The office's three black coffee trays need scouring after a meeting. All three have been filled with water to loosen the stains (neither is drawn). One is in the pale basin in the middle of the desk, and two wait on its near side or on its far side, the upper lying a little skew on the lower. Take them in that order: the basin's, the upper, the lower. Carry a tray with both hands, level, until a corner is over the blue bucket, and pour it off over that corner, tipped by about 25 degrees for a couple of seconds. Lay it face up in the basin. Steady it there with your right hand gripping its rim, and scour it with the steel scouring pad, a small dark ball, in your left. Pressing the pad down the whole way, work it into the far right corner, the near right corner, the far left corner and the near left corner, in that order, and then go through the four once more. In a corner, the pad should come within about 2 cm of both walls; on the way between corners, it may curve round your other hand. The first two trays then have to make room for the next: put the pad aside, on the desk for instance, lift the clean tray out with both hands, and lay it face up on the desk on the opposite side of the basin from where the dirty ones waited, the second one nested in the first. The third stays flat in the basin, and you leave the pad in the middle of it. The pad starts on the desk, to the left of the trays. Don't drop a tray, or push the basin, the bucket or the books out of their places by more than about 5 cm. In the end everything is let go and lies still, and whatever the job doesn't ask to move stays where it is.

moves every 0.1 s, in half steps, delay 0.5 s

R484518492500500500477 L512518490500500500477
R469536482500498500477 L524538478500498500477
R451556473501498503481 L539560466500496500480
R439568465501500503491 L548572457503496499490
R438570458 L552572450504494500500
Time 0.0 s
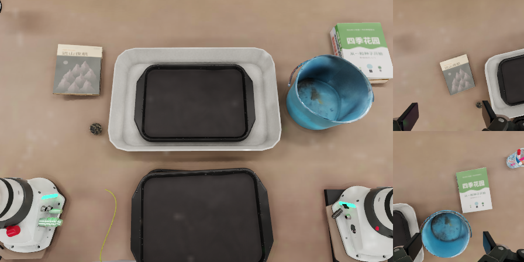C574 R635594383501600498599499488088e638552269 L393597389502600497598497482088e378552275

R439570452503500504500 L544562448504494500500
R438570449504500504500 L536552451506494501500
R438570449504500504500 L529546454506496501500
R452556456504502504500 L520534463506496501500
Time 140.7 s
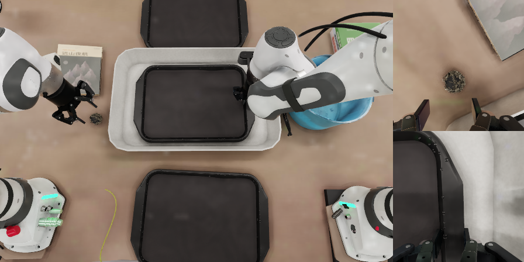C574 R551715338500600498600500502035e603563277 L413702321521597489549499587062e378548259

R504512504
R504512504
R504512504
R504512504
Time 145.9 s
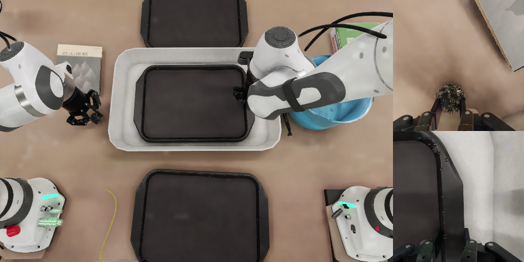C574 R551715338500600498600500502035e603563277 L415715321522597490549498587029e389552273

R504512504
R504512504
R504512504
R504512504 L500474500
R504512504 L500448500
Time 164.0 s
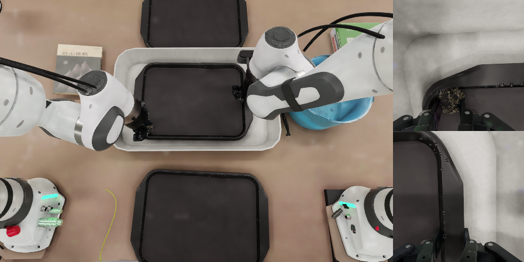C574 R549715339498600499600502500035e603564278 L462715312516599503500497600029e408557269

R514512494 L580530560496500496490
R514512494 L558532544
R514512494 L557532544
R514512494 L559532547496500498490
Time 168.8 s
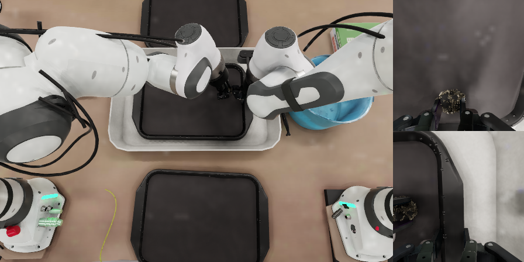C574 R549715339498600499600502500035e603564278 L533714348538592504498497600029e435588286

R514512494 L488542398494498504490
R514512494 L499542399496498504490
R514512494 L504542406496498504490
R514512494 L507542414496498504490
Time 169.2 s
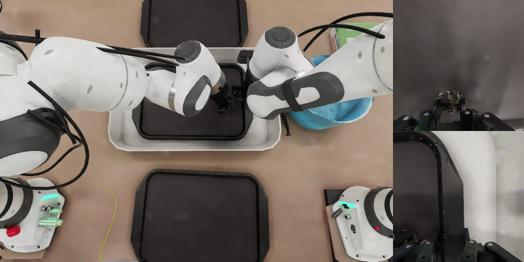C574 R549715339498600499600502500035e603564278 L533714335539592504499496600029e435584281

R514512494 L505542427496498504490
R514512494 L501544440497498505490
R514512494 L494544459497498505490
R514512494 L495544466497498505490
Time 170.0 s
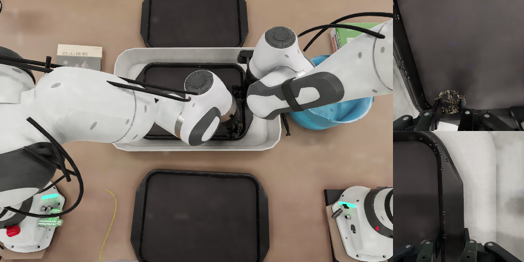C574 R549715339498600499600502500035e603564278 L541714315539592502500498600029e438583273

R514512494 L503542466
R514512494 L507542463
R514512494 L510542458
R514512494 L510542458
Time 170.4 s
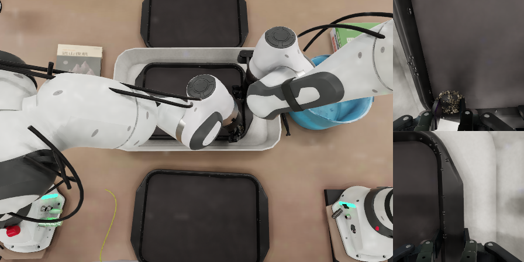C574 R549715339498600499600502500035e603564278 L542714312539592502500498600029e439583271

R514512494 L510542458
R514512494 L510542458
R514512494 L510542458
R514512494 L510542458
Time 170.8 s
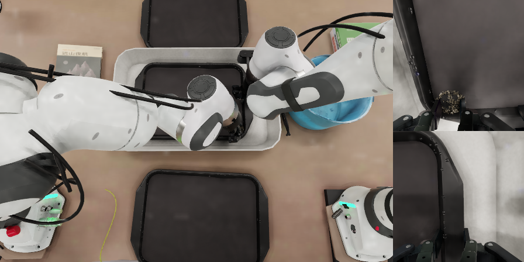C574 R549715339498600499600502500035e603564278 L542714312539592503499498600029e439583270

R514512494 L508542457
R514512494 L507542459
R514512494 L507542459
R514512494 L486542473496502504490
R514512494 L466542488496502507490
R514512494 L442542505496502509490
R514512494 L419540524496502512490
R514512494 L399540537496502512490
R514512494 L382538549496502513490
R514512494 L372538551495502515490
R514512494 L368540546495504515490
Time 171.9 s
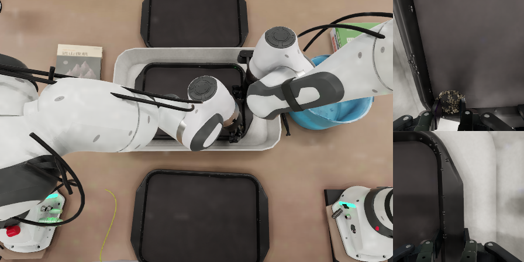C574 R549715339498600499600502500035e603564278 L542714312538592503498497600029e439583270

R514512494 L389540525493504514490
R514512494 L391538522493504514490
R514512494 L390538524493504514490
R514512494 L382536531495504515490
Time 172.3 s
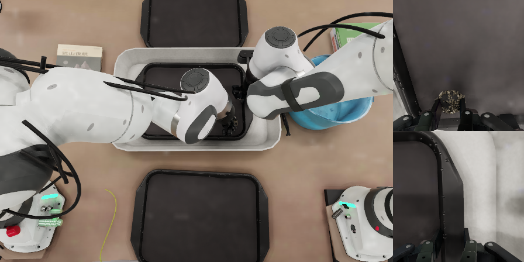C574 R549715339498600499600502500035e603564278 L535714319537593504498496600029e437581272

R514512494 L397536523494504513490
R514512494 L394536525494504513490
R514512494 L390536528494504513490
R514512494 L383536534495504515490
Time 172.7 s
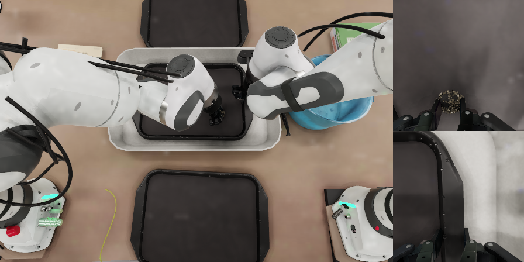C574 R549715339498600499600502500035e603564278 L525714327534594504497496600029e433578276

R514512494 L397534523494504513490
R514512494 L396534525494506513490
R514512494 L394534525496506513490
R514512494 L386532533496506513490
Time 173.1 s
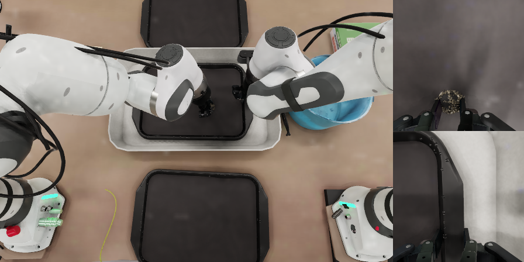C574 R549715339498600499600502500035e603564278 L516714333531595504497497600029e430576278

R514512494 L403532521496506513490
R514512494 L399534524494504513490
R514512494 L395532526494504513490
R514512494 L390532533494506513490
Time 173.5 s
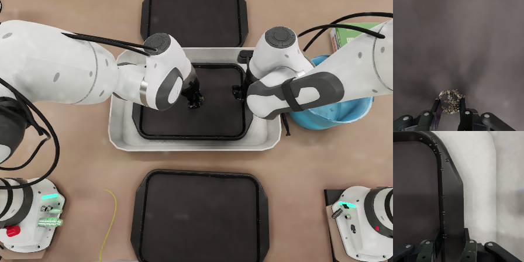C574 R549715339498600499600502500035e603564278 L505714341528596504497497600029e427574280

R514512494 L404530522494506513490
R514512494 L402530523494506513490
R514512494 L401530525494506513490
R514512494 L394530530494506513490
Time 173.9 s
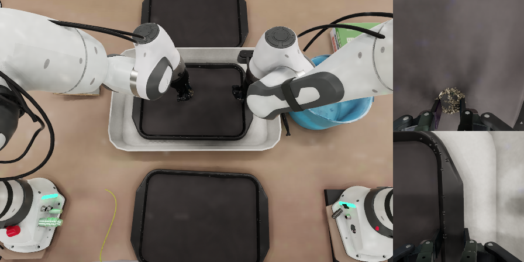C574 R549715339498600499600502500035e603564278 L496714348525597504497496600029e424573283

R514512494 L410528520495504511490
R514512494 L406528523495504511490
R514512494 L405528525495504511490
R514512494 L408528524495506511490
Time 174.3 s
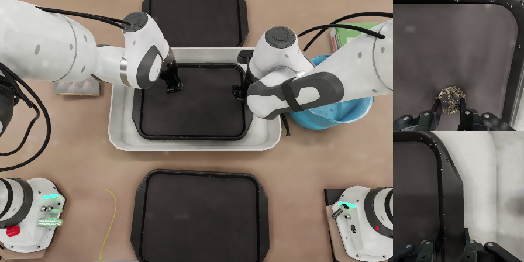C574 R549715339498600499600502500035e603564278 L487714354522597504497497600029e422572285

R514512494 L411528523496506509490
R514512494 L414528520494506508490
R514512494 L424528514495506506490
R514512494 L433528509495506506490
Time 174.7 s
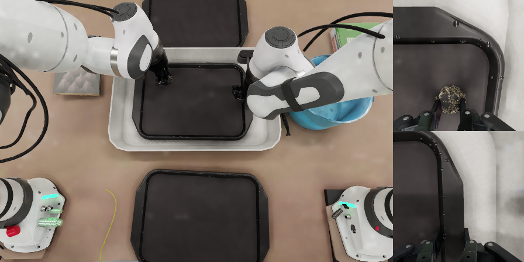C574 R549715339498600499600502500035e603564278 L477714361519598504497497600029e419572287

R514512494 L440526508495504506490
R514512494 L440526513496504504490
R514512494 L444526486497504505490
R515512492 L451526460
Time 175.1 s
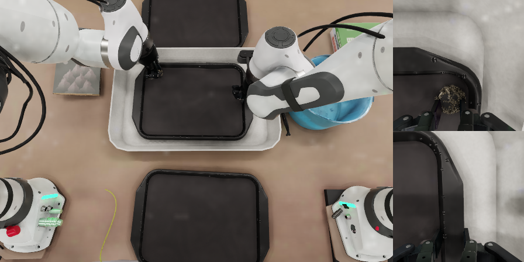C574 R549715339498600499600502500035e603564278 L466714368516599504497496600029e417572289

R515512492 L458526428
R515512492 L465526400
R515512492 L466526374
R515512492 L466528361
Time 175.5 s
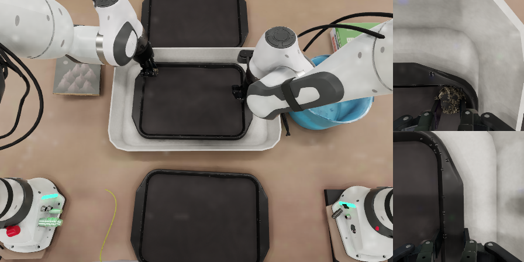C574 R549715339498600499600502500035e603564278 L462714369516599502498498600029e415571290

R515512492 L467528354495500502490
R515512492 L467528354495498502490
R515512492 L467526381494498504490
R515512492 L467526381494498504490
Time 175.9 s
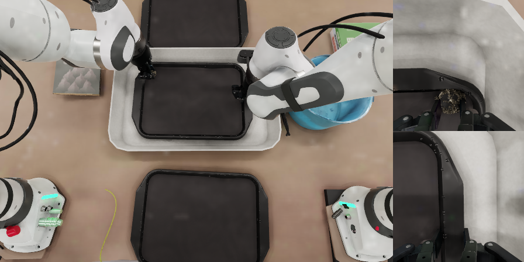C574 R549715339498600499600502500035e603564278 L461714365515599503499497600029e415569288

R515512492 L468526379494498504490
R515512492 L470526371496498504490
R515512492 L468526388496498504490
R515512492 L468526384496498504490
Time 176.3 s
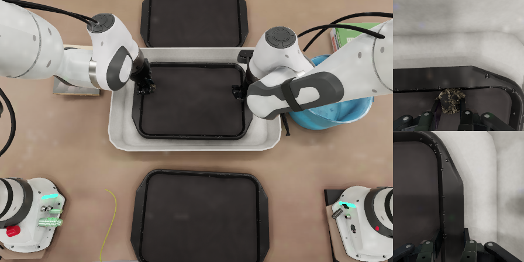C574 R549715339498600499600502500035e603564278 L461714352516599504500496600029e413565283

R515512492 L468526384496498504490
R515512492 L469526382496498504490
R515512492 L468524402496498504490
R515512492 L467524408496498504490
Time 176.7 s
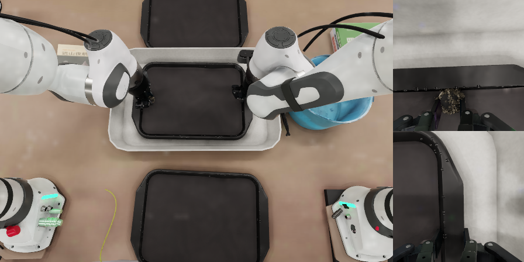C574 R549715339498600499600502500035e603564278 L461714338516599503500497600029e411561278

R515512492 L467524417497498505490
R515512492 L468524426497498505490
R515512492 L470524429497498505490
R515512492 L469524436496498507490
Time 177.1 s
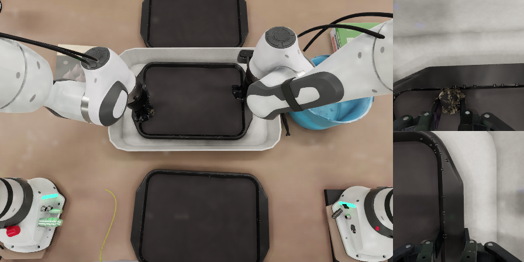C574 R549715339498600499600502500035e603564278 L462715326516599503500497600029e410559273

R515512492 L469524440496498507490
R515512492 L469524449497498505490
R515512492 L470524452497500505490
R515512492 L470524452497500505490
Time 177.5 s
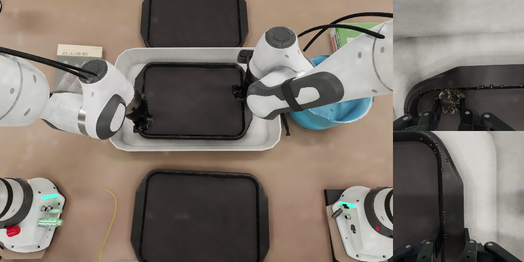C574 R549715339498600499600502500035e603564278 L461715319516599503500497600029e409558270

R515512492 L471522450496500504490
R515512492 L471522450496500504490
R515512492 L470524456497500505490
R515512492 L470524456495502506490
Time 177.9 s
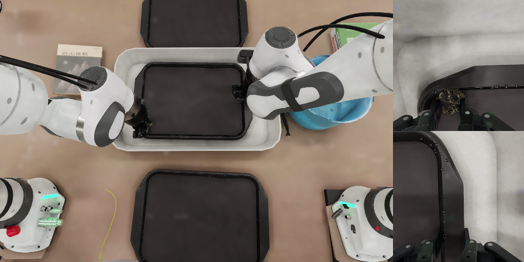C574 R549715339498600499600502500035e603564278 L461715314516599503499497600029e409557269

R517512493 L470524456495502506490
R515512492 L470524456495502506490
R515512492 L470524456495502506490
R517512493 L470524456495502506490
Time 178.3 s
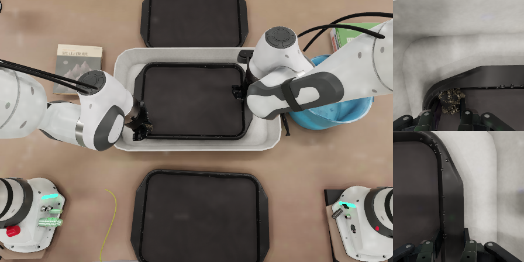C574 R549715339498600499600502500035e603564278 L461715313517599503499497600029e409557268

R517512493 L470524456495502506490
R515512492 L470524456495502506490
R517512493 L483506471495502506490
R515512492 L495488487495502506490
R517512493 L506452501495502506490
R517512493 L517416515494500504490
R515512492 L498380517496504500490
R515512492 L473356509495510497490
R517512493 L437388500494518495490
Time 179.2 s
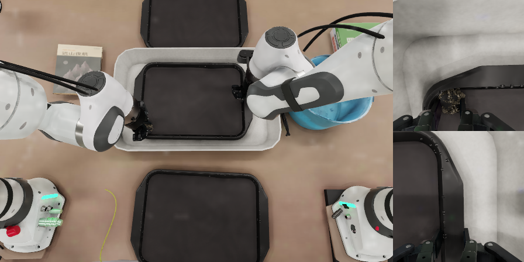C574 R549715339498600499600502500035e603564278 L461715313516599504499496600029e408556268

R517512493 L408426492495522493490
R517512493 L391464486495526493490
R515512492 L408488483496524496490
R515512492 L411496487496526494490
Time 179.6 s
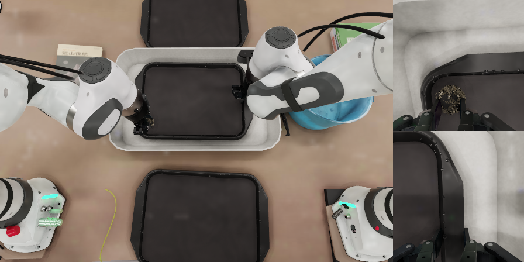C574 R549715339498600499600502500035e603564278 L463707316513599503501497600029e403554264

R515512492 L412496492496530494490
R517512493 L403496497496534494490
R515512492 L419494496496528494490
R515512492 L418492495497528492490
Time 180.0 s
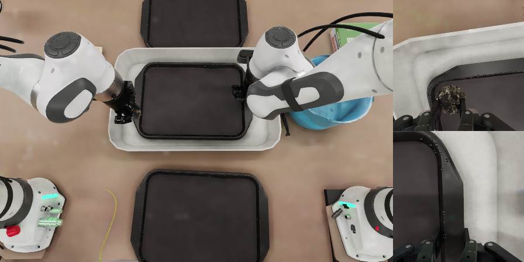C574 R549715339498600499600502500035e603564278 L452693319516599500510498599029e384548260

R515512492 L415492496497530492490
R517512493 L407494499497532492490
R515512492 L423492498497526492490
R515512492 L430512497498524490490
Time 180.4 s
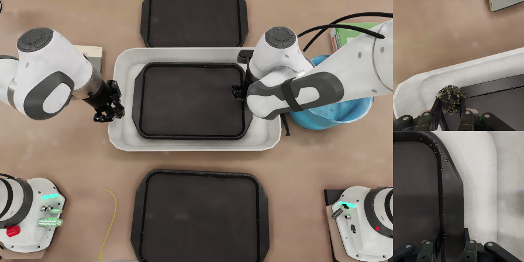C574 R549715339498600499600502500035e603564278 L440693319517599497522499597029e376548258

R517512493 L434532494498526490490
R515512492 L431548495497526492490
R517512493 L450564498498520495490
R517512493 L470572501499512497490
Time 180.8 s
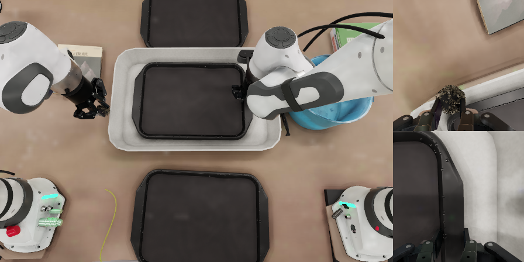C574 R549715339498600499600502500035e603564278 L427693321518598494534500594029e368548257

R515512492 L484574505504508502490
R517512493 L486568511506508505490
R517512493 L485560517505506507490
R515512492 L486548524505506507490
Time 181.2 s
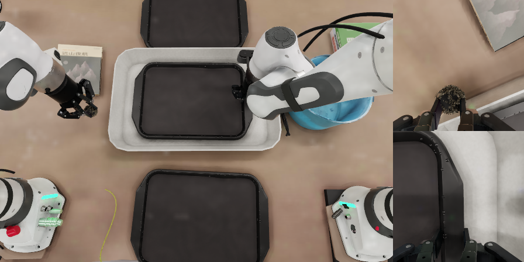C574 R549715339498600499600502500035e603564278 L418696321521597490544499590029e365548256

R515512492 L487540527505504507490
R517512493 L489534526506504505490
R517512493 L494528521506504505490
R517512493 L496526516505504503490
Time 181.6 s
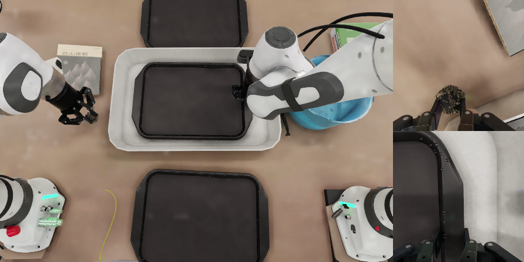C574 R549715339498600499600502500035e603564278 L415705318525596487547500588029e374548263

R517512493 L499526515
R515512492 L498526513
R515512492 L498524513
R517512493 L498518513
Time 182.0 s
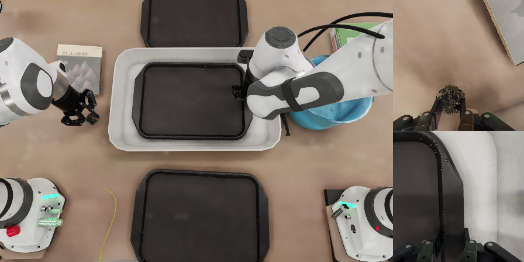C574 R549715339498600499600502500035e603564278 L414710319523597488548500588029e385550267

R515512492 L498514513
R515512492 L499510511502502501533
R515512492 L500508509502500501533
R517512493 L502506510501500498533
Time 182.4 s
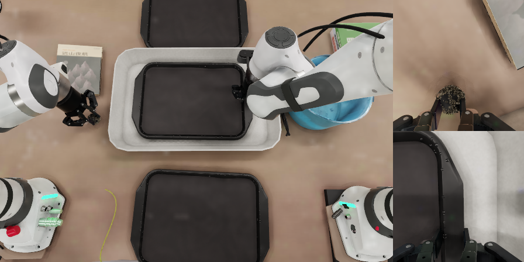C574 R549715339498600499600502500035e603564278 L414713319523597489548499588029e391551268

R517512493 L503506508501500498525
R515512492 L501506507500502500516
R517512493 L500504504500502500506
R517512493
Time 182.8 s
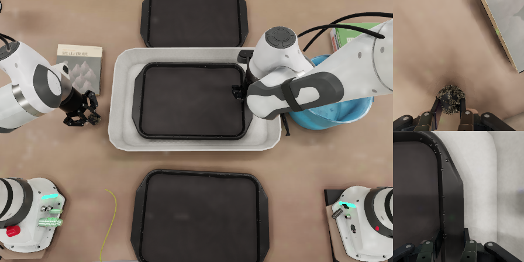C574 R549715339498600499600502500035e603564278 L413714320521597489549499587033e394552269

R515512492
R515512492
R517512493
R515512492
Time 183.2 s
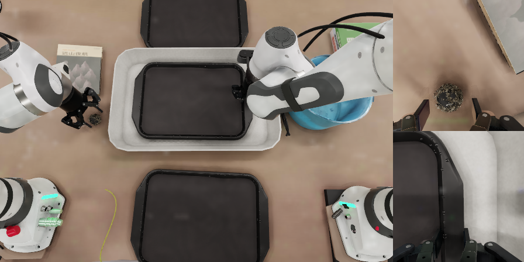C574 R549715339498600499600502500035e603564278 L414714321522597489549499587063e395552270

R517512493
R517512493
R515512492
R517512493
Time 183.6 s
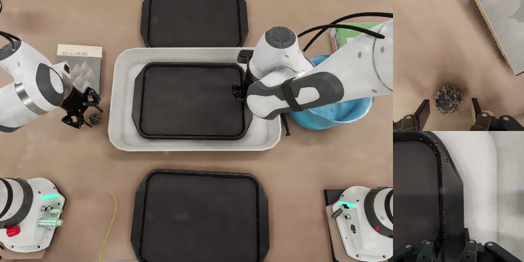C574 R549715339498600499600502500035e603564278 L413715321521597489549499587062e396553270

R517512493
R515512492
R517512493
R517512493
R515512492
R515512492
R512510493 L501472498
R510508494 L501448498
R507506495499498497490 L506420501502504501500
R506504496 L517402497504506497500
R504504497500500500490 L526396493505506494500e316480425
R504504497500500500531 L541408498509518495500
R504504497500500500531 L553424506514530498500
R504504497500500500531 L563456513516540504500
R500496500500500500522 L565484517517546511500
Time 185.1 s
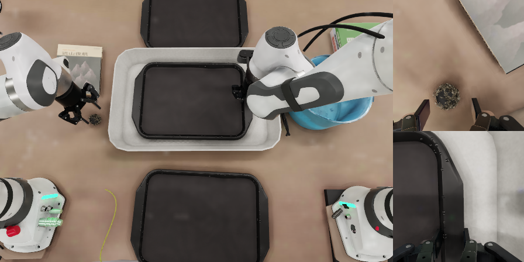C574 R549715339498600499600502500035e603564278 L413709323517598488552501585062e386550267

R495484502501500503513 L562500524517550515500
R494478504 L562508533518554518500
R493476505507500504500 L560514541520554519500
R494478504511500505500 L559516547520554519500
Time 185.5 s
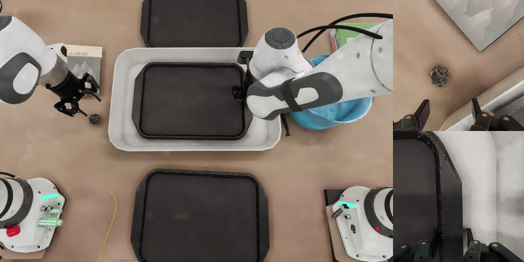C574 R550717339499600499600501500048e602564278 L419696325519598491562495579062e369548260

R498482499515500505500 L560518550520554519500
R504486493517500506500 L562518551522554518500
R508488488518500504500 L564518552523554516500
R512488490518502504500 L561518548522552515500
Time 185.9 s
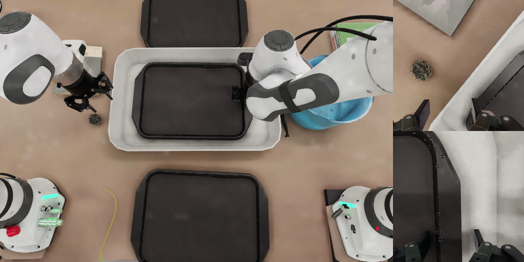C574 R550717339498600499600502500065e602565279 L429693327515599495579491561062e371548260

R513488491514502503500 L548518539518540513500
R513488491513500502500 L542518537516534512500
R512488493513500502500 L537518534515530510500
R512488493511500501500 L534516530514528507500
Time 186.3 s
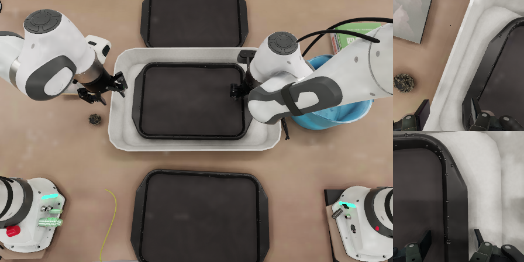C574 R547716341494600506600506500065e602564278 L438693332508600500592492538062e380548262

R511488492511500501500 L530516526513524506500
R511488492509500500500 L527520522513520506500
R511488492509500500500 L524522519510518507500
R511490492511502501500 L522524518510516507500
